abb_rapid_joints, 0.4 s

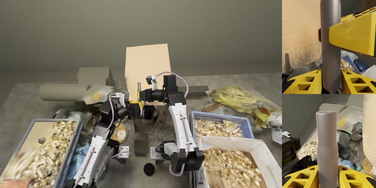R joints 6 66 71 -52 -58 3, 243 1 522, 26 89 -38, 61 -45 -65, 19. L joints -15 33 34 -11 41 -36, 204 6 490, 57 -81 -13, -57 -50 66, 21. Camera -146 -20 1120, 55 2 -84, 3 -100 -1
T_ROB_R: MoveAbsJ [5.9,66.2,71.1,-52.1,-58.5,2.5], vmax, fine, tool0;
T_ROB_R: g_MoveTo 19.3;
T_ROB_L: MoveAbsJ [-14.8,32.6,33.7,-10.8,40.6,-35.5], vmax, fine, tool0;
T_ROB_L: g_MoveTo 20.7;

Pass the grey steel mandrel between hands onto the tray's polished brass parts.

T_ROB_R: MoveAbsJ [5.9,66.2,71.0,-52.2,-58.5,2.4], vmax, fine, tool0;
T_ROB_R: g_MoveTo 4.7;
T_ROB_L: MoveAbsJ [-15.4,33.3,33.5,-9.4,39.7,-36.7], vmax, fine, tool0;
T_ROB_L: g_MoveTo 3.8;
